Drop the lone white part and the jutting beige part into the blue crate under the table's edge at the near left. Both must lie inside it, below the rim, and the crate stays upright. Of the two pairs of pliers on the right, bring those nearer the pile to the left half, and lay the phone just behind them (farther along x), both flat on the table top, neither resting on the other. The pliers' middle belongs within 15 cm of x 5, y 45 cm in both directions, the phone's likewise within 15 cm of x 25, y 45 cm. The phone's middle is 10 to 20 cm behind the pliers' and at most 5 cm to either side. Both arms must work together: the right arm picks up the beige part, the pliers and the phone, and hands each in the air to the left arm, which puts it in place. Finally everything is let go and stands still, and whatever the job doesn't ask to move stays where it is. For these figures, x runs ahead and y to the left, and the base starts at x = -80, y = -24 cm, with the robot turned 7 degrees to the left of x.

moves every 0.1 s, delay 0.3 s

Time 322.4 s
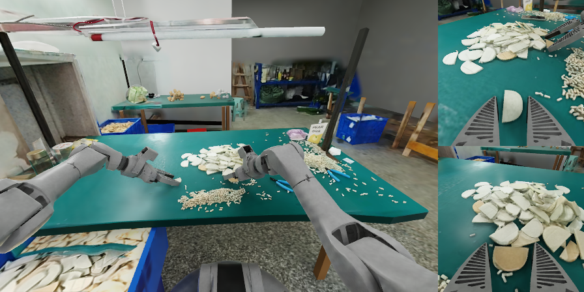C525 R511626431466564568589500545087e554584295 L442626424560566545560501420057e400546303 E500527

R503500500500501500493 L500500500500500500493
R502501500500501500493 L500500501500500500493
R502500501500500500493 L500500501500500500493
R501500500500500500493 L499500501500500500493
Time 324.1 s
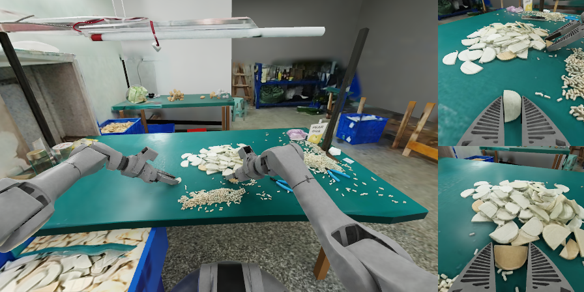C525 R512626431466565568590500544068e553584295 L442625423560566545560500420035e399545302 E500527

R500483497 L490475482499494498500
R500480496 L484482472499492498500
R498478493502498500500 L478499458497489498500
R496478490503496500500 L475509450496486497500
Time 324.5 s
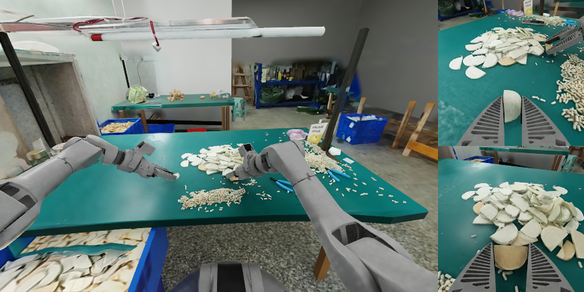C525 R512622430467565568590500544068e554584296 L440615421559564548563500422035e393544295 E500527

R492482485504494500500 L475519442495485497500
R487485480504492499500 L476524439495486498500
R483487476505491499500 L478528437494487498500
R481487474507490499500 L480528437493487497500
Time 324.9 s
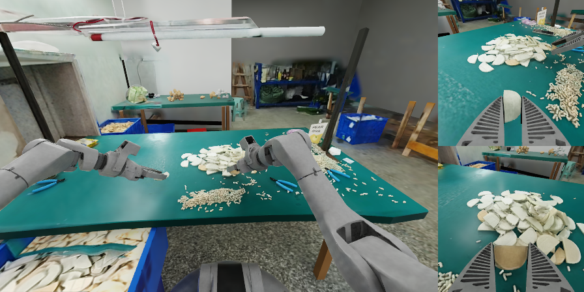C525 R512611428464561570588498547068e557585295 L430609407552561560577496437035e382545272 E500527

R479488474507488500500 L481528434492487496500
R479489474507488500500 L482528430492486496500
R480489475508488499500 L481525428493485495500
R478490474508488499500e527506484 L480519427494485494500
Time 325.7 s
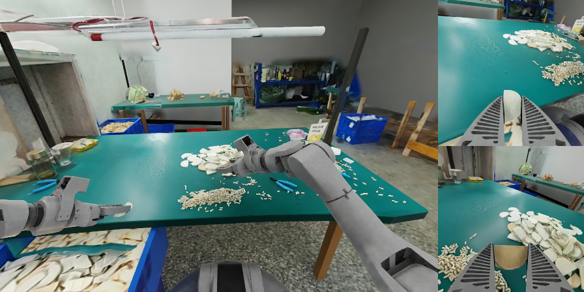C525 R498597410444546569570483569068e574591284 L406615358527562573596483478035e386553215 E500527

R477496478507487501500 L490530471499493497500
R478496480508488501500 L495537484500496498500
R478499481507488500500 L498537493
R478500481507488500500 L499534498
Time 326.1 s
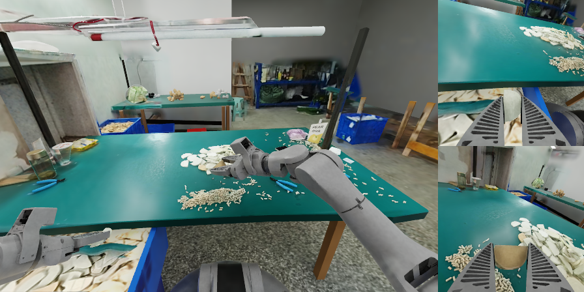C525 R491593403434539564560476577068e580591280 L401624343521564574597479491035e394556199 E500527

R480499484508489501500 L499523500
R479500484507488501500 L499513502
R478502484507488501500 L500505502501500500533
R479500486508489501500 L500500502500500500533
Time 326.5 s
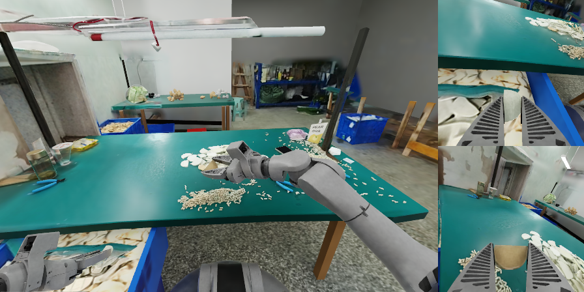C525 R482591397424531557547467582068e584591277 L401638340520564574597478493035e397558197 E500527

R479500487508489502500 L501499502500500500519
R479501488508488502500 L501499501
R478501489508489502500 L501492500
R477500490508489502500 L501486498
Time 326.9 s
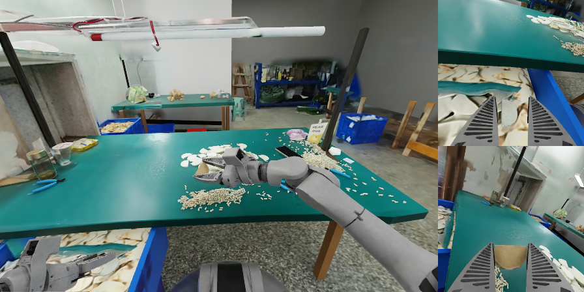C525 R474591392415524547535459584068e584591277 L401640341520564574597478493066e397559197 E500527

R477501490507489502500 L501475495
R479501492507490503500 L502467493500501499500
R479502493507490503500 L510461498502503496495
R479502493507490502500 L517459503504504493495
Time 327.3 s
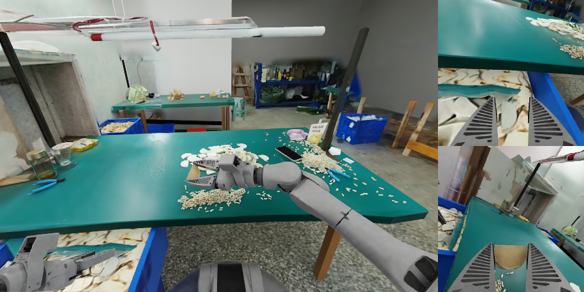C525 R466592388408517536523451584068e581591281 L400634340520564575597478493067e397558196 E500527

R481501493507491502500 L526464515506506489493
R482502494507492503500 L534469525507509486493
R485502495505493502500 L538472534509511484493
R487501495504494501500 L541472541510512483494
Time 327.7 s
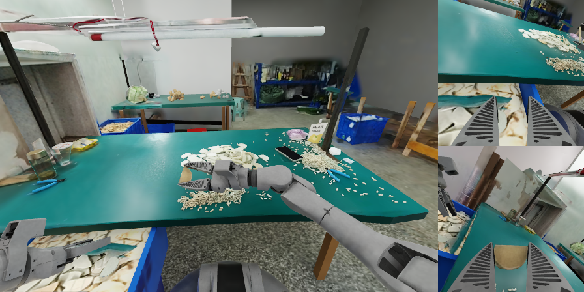C525 R459593386404511525515444581068e575589286 L406618342530557576594470486060e396557197 E500527

R491500496503496501500 L541472543509512483500
R493501496502497501500 L540471544509513484500e488520554
R495502496 L539470545508513484500
R496501496 L536470546507513485500
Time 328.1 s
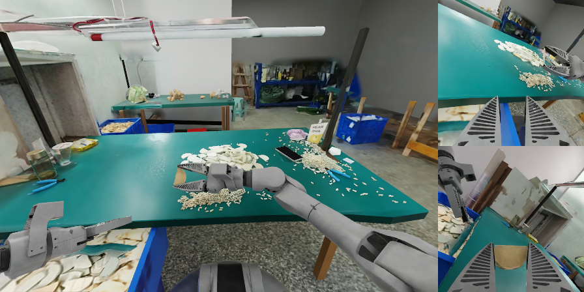C525 R455594385402508519511439579068e569587291 L424610355555539574580451467050e391562211 E500527

R497501496 L531471540505511488500
R498502496 L524472536505509490500
R498502496 L518478525503507493500
R498502495 L509483519503504496500
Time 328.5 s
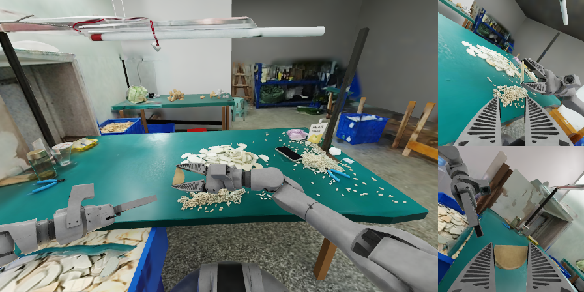C525 R454593385402507518510439578068e568587292 L440602371574520564560438450050e388568233 E500527

R499501497 L505490509502502497500
R499501498 L500495505
L499497502
hold
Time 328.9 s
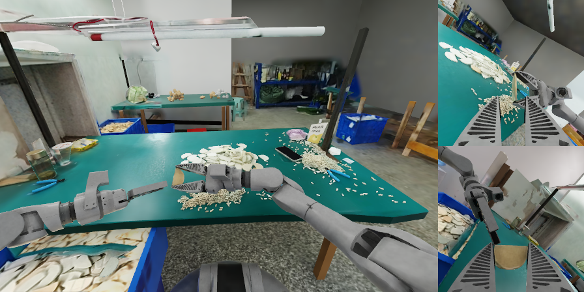C525 R453594384402507518510439578068e568587292 L446596378580512559551435444050e387568245 E500527

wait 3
L505499503
L509500506
L516501512500500501500
L521501516
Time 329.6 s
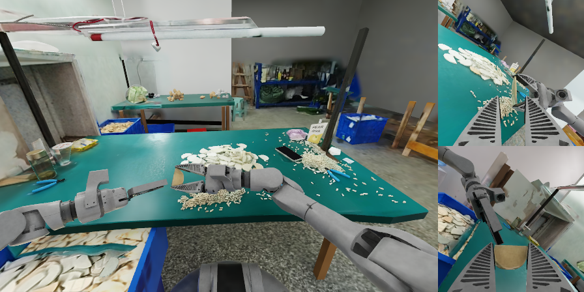C525 R453594384402507517509439578068e568587292 L446596378580512559551435443050e387569247 E500527

L521501515
L517501513
L511501508
L506501505
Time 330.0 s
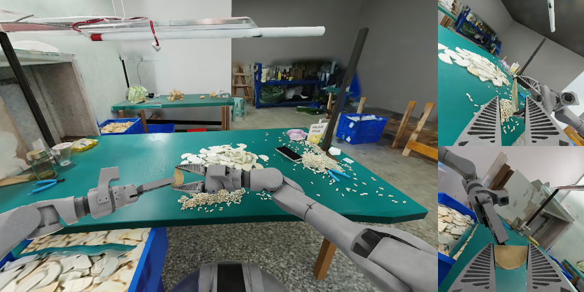C525 R453594384402507517509439578068e568587292 L453597384580512559552436443050e389571250 E500527

L503502502499499501460
L501502500499499501460
L501501498500500500470
R500499500500500500493 L500501499500500500493
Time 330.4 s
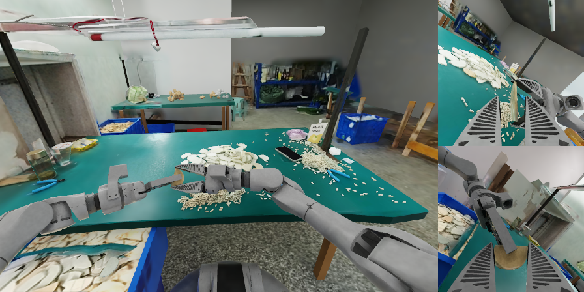C525 R453594384402507517509439578068e568587292 L456597387579513560552436443030e390572253 E500527

R500499501500500500495
R500499501500500500493
R500500501500500500507
hold
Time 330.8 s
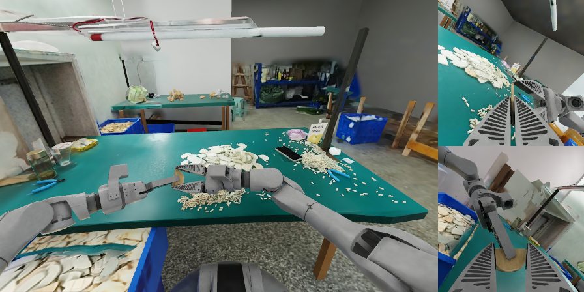C525 R453594384402507517509439578064e568587292 L457597387579513560553437444004e390573253 E500527

hold
hold
hold
hold
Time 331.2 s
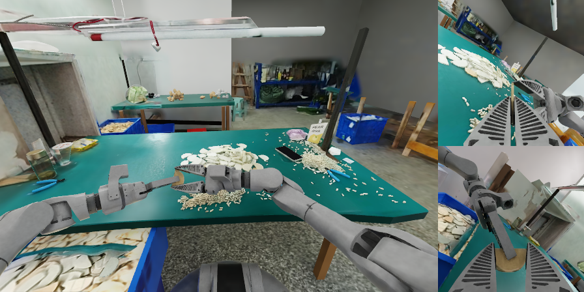C525 R453594384402507517509439578064e568587292 L457597387579513560553437444004e390573252 E500527

hold
R501499501500500500533
R501499501500500500533
R500498500500500500520
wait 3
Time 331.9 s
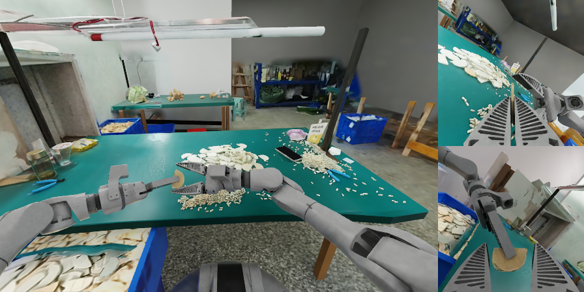C525 R453594384402507517509438578095e568587292 L457597386579513560553437444004e390573252 E500527

hold
R505500499 L497500497
R510499498 L494500495
R522499499499501500500 L485501489498500501496
R531500499498502500500 L477502484497500503496
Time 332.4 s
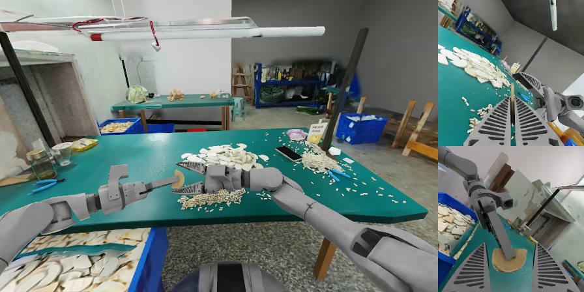C525 R454594384402508517508438578096e569587292 L456597386579513560553437444004e390572252 E500527

R543504500495505500495 L468507477495501506496
R552507500493506499495 L462511472494501508496
R560512502490508497493 L457515469492500510496
R564513505488510497495 L455519467491500512496
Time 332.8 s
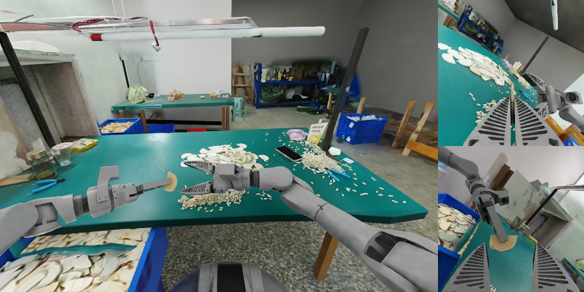C525 R465592384402507519511441580094e577587288 L447597380579518559555437445004e386567247 E500527

R566517507487511496493 L455520466491500512496
R566519508486512496495 L454520466491500512496
R567518509485513495500 L453521466490500512496
R566518509484513495500 L453521467490500512496
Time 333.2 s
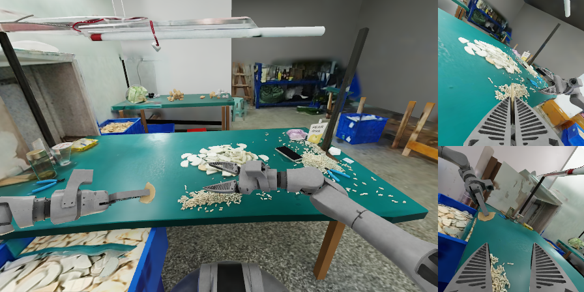C525 R490596387406514531520452586084e592587279 L429601368574535557565441452004e381556240 E500527

R567517510484513495500 L453520467490500512496
R567517510485513494500 L453520466490500512496
R566517511484514493500 L455521467491500512496
R566517512484514493500 L457522468491500511496
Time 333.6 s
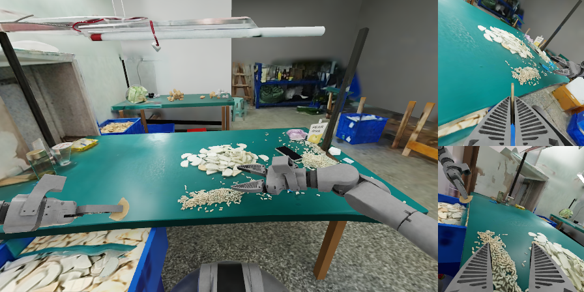C525 R517601392414528542534470589082e605582272 L410608355567554551574447459004e378544235 E500527

R567515513484514493500e514483502 L466526474492500508496
R567514514484515493500e511484508 L473528481495500506496
R564511515484515493500 L483533489497500504496
R562509516485514493500 L491537494498500503496e500500506
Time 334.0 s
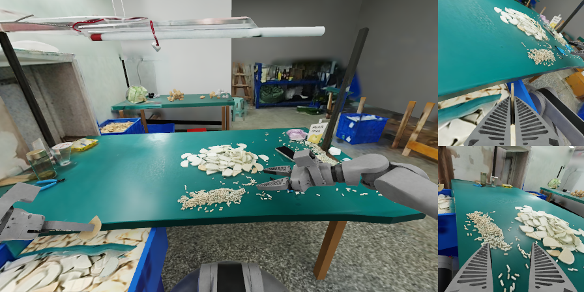C525 R547609397429549550551488585082e614573271 L392617342557569544582454465004e376537233 E500527

R551506514488512494500 L494532500e500501507
R543503513490511494500 L498528501
R531502510493508495500 L499518503
R522499508496505497500 L499509505
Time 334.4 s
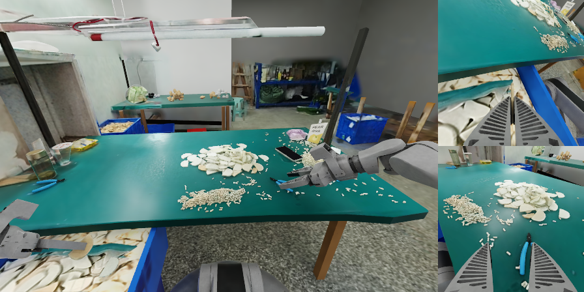C525 R569614403443565550566499576082e616567276 L388632339555573541583456466004e376537235 E500527

R512500504 L499504503
R505499502 L499500503
R502501501 L499499502
R502501500 L500499502
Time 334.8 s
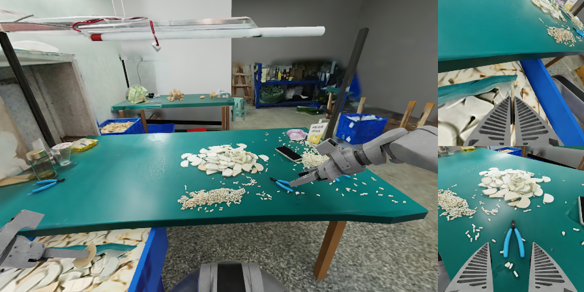C525 R576614405448570550570501572082e616564280 L388636339555573541583456466004e376538236 E500527

R502501500 L500499502
R502501500 L500499502
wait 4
R499504502 L500500500501500500540
R497508503 L500500500500500500540
R493513507 L498495498500500500540
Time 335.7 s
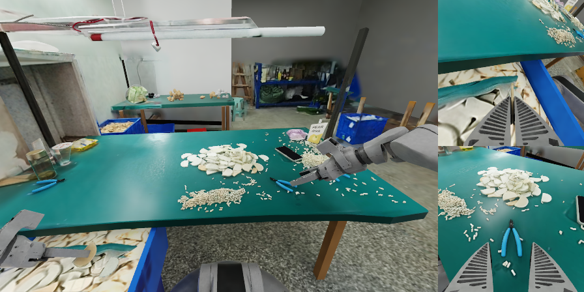C525 R577614405449570550570500571082e616564281 L388636340555572542583457466004e376538236 E500527

R492517511 L497490497500500500522
R491517512 L495483493499500499512
R491516512 L492478490
R493512509 L489476489
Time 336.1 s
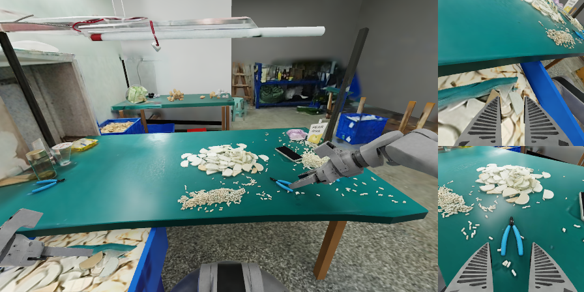C525 R576620406449571549570501571082e614566282 L387633340555572543583457466056e376537235 E500527

R494507507 L490477488
R496503505 L493484490
R498502504 L495491492e499487495
R499500504501501500460 L497497495e499489497
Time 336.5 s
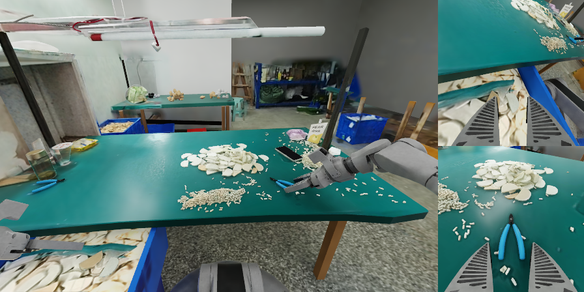C525 R573626409449571549570501571082e611569284 L384622338556571543583456466059e376534233 E500527

R499499503501501500460 L499502496
R498499501501500500469 L500501498
R499499501500500500480
R499500501500500501480
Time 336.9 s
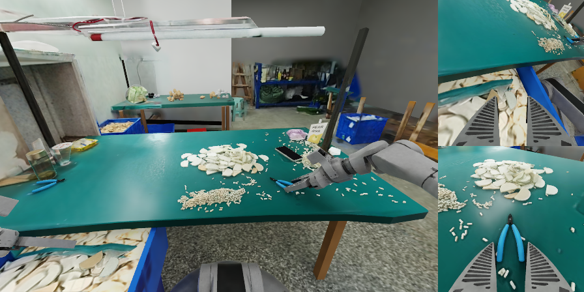C525 R573627410449570550570500571052e611569284 L383620336555572542583456466059e376530232 E500527

R499500501500500501480
hold
hold
hold
